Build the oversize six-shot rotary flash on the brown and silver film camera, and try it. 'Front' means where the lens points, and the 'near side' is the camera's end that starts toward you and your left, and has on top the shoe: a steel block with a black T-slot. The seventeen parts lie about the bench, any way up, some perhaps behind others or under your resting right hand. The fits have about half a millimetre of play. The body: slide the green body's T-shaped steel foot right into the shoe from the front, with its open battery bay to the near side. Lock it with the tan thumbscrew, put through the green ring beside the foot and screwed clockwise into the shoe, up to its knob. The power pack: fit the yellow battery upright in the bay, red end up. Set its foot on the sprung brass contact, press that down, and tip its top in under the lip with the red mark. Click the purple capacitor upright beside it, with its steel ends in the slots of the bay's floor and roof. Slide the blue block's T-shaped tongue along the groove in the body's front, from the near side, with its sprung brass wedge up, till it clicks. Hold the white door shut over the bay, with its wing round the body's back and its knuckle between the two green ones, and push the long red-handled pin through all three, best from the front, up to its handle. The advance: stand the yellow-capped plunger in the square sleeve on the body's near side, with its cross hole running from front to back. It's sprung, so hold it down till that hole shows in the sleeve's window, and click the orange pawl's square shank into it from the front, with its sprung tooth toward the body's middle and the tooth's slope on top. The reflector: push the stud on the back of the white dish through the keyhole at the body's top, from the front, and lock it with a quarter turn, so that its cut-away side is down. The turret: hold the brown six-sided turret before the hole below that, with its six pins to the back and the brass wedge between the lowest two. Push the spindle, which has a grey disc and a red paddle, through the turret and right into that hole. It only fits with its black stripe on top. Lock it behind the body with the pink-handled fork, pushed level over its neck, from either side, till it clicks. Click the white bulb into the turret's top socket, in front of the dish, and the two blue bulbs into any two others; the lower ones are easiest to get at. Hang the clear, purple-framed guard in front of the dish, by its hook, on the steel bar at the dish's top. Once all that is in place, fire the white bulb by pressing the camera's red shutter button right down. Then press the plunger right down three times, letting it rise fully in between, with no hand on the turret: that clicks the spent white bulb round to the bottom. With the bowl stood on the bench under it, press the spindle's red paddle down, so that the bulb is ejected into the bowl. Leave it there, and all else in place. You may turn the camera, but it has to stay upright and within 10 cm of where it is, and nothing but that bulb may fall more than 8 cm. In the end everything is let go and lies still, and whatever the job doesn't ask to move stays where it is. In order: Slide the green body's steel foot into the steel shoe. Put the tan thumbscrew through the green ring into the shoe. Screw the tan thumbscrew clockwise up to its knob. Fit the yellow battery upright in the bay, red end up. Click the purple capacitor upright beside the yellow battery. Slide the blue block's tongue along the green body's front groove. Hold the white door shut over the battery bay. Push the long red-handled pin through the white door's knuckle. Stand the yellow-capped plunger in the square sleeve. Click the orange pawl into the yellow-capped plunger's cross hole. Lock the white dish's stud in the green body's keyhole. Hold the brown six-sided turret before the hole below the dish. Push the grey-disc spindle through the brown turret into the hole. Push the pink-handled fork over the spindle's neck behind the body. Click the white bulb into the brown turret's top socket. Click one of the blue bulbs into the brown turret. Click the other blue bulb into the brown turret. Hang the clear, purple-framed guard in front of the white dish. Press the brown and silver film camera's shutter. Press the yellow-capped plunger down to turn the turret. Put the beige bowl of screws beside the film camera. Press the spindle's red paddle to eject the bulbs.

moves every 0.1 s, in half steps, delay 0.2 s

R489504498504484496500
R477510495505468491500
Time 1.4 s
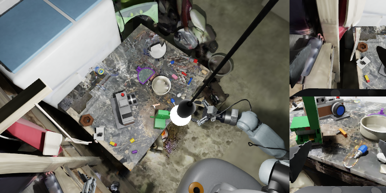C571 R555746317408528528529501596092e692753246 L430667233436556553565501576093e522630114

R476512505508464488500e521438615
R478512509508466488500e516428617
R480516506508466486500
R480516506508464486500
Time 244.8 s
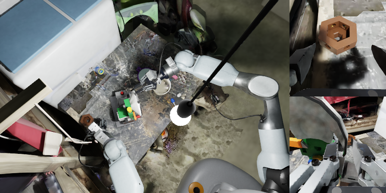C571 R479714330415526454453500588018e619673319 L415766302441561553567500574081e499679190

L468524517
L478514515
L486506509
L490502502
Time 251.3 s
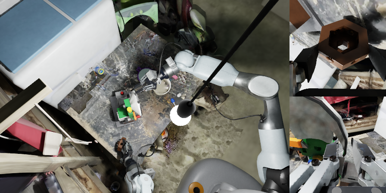C571 R479714330415526454453500588018e619673319 L463762270460567563471555422069e501645161

L500516497
L500508500
hold
hold
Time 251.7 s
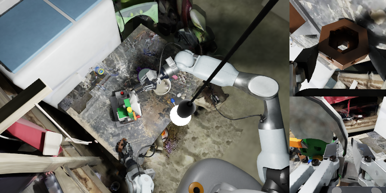C571 R479714330415526454453500588018e619673319 L463765270460567562471555422069e499648161

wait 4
L500502500
L500506500
L500508500
L500508500
L500506500
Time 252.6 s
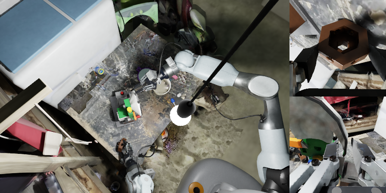C571 R479714330415526454453500588018e619673319 L463766270460567563471555422069e499649161

Le493508493
L501502499499500501519e494508492
L501502499500500500518
L503502500499500499517
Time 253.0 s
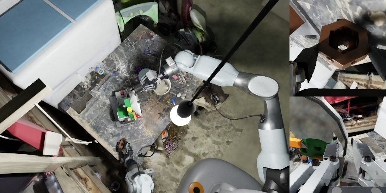C571 R479714330415526454453500588018e619673319 L462766270459566562470555422069e498650160

L503504497499500499508
hold
hold
hold
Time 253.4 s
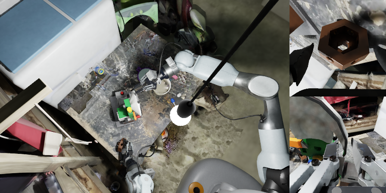C571 R479714330415526454453500588018e620673319 L462766270459567562470555422086e498650159

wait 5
R516496509 L511482483
R535490519 L523464467
R543486527 L520460467498492493500
R543486524 L516470471498484484500
R524492512 L508480488501490490500
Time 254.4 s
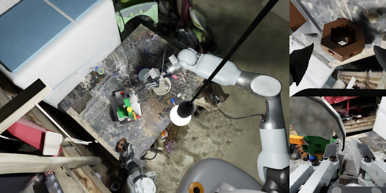C571 R485712333415526455453500588018e622673319 L465762265459568561474555421086e500647155

R509496503 L501486499501488487460
R501502496 L500492497498478479460
R500502497 L492486503498474476465
L490486505498474476483
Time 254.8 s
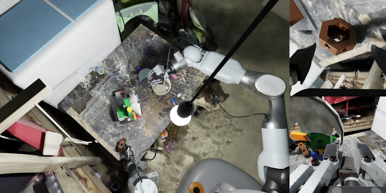C571 R488711335415526455453500588018e625673319 L467759262461574555491556418061e500645152

L487488505498472476495
L490490505498472476500
L489490506498474476500
L487490505498474476500
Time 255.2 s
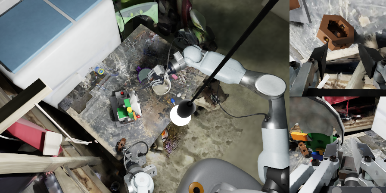C571 R488711335415526455453500588018e625673319 L465758262465582545517553417045e500646152

L487490505498472476500
L489490506498472476500
L489490506499472475500
L487490505499472475500
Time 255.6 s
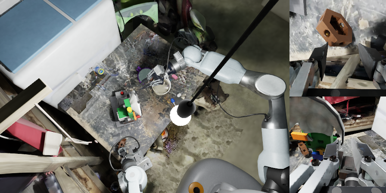C571 R488711335415526454453500588018e625673319 L464757261473589537542545421045e499648155

L486492503498472476500
L487492505498472476500e501506523
L487492505498472476500e501506523
L484490502496472477500
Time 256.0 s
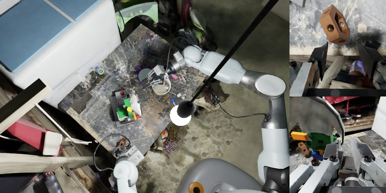C571 R488711335415526454453500588018e625673319 L464756262484594531565533431045e498650158

L486492500498472476500
L487492505498472476500
L487492505498472476500
L489492506498472476500
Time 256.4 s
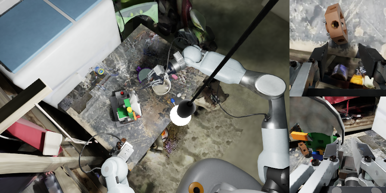C571 R488711335415526454453500588018e625673319 L462755261497597525583516447045e497653163

L487490505498472476500
L487492505498472476500e502510530
L489494503500484486500e505502521
L487498499500494497500
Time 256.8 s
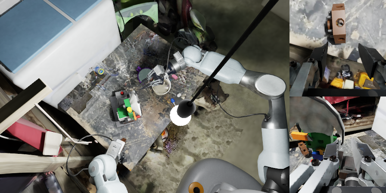C571 R488711335415526454453500588018e625673319 L461754262509597524593500463045e496656166

hold
hold
hold
hold
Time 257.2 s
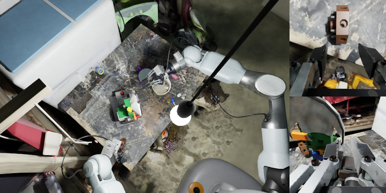C571 R488711335415526454453500588018e625673319 L460754261509597524593500464045e496657168

L502522504
L503542511
L507556512
L510552515
L506530511e505504521
L504514507e508496518
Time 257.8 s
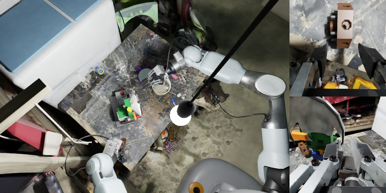C571 R488711335415526454453500588018e625673319 L461763263509597524594500465045e496660170

L496508502
L496504502
hold
L501500501499500501460
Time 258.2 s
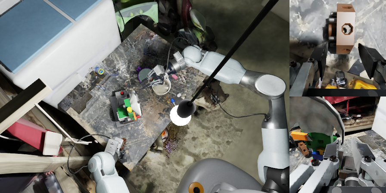C571 R488711335415526454453500588018e625673319 L461765264509596525594500465045e496661172

L503500500499500501460
L503500500500500500465
L501498501500500500479
L500498500500500500479
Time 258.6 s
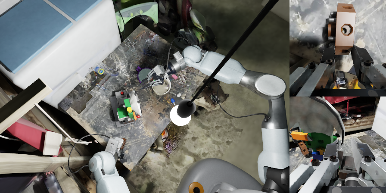C571 R488711335415526454453500588018e625673319 L461766265509597524594500465022e496661172

L500500500500500500479
L500488500
L500474500
L499454501
L499444501
L497462503
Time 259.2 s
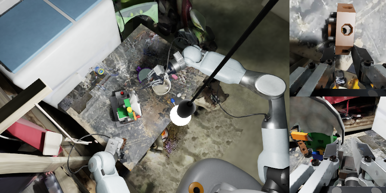C571 R488711335415526454453500588018e625673319 L462762264510597524594499465022e497659172

L497486503
hold
hold
hold
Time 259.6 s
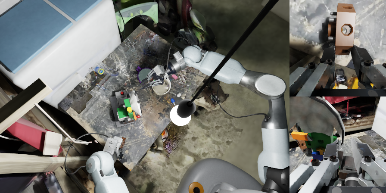C571 R488711335415526454453500588018e627673319 L461757265509597524594500465022e498656171

R529498508496504499524 L526484502503498500490
R557494515493510499524 L550470505508496500490
R573490522493512499518 L568460509513496498490
R548490507496506502507 L553476505508498500490
R544492508496508502500 L553478505508496500490e522456479
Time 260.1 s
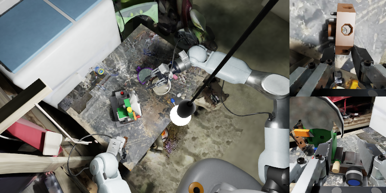C571 R497711339413526459458504591040e635674319 L468752266508595530595502469022e499652166

R557496515494510500500 L560470509513494498490e528446476
R570496525492512500500 L564464508513494501490
R546496513494508500500 L545480501508496500490
R546496513494508500500 L550478505510496498490e525464482
